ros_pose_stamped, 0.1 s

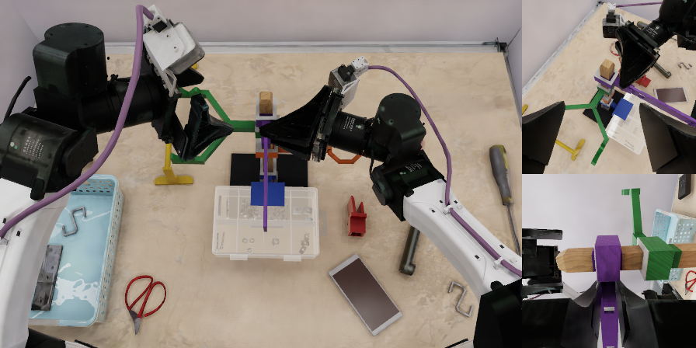R 353 -3 324, 34 94 -1, 0 -2 -100, 16. L 348 81 421, 47 -81 -35, -87 -49 -1, 88. Camera -7 1 983, 40 2 -92, 0 -100 -2
right_pose: {position: {x: 0.3531, y: -0.0035, z: 0.3236}, orientation: {x: -0.701, y: 0.121, z: -0.126, w: 0.691}}
right_gripper: {position: 0.0161}
left_pose: {position: {x: 0.3476, y: 0.0813, z: 0.4214}, orientation: {x: 0.708, y: -0.414, z: 0.495, w: 0.286}}
left_gripper: {position: 0.0882}

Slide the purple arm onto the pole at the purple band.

right_pose: {position: {x: 0.3532, y: -0.0037, z: 0.3257}, orientation: {x: -0.700, y: 0.118, z: -0.129, w: 0.693}}
right_gripper: {position: 0.0342}
left_pose: {position: {x: 0.3476, y: 0.0813, z: 0.4213}, orientation: {x: 0.708, y: -0.414, z: 0.496, w: 0.285}}
left_gripper: {position: 0.0886}
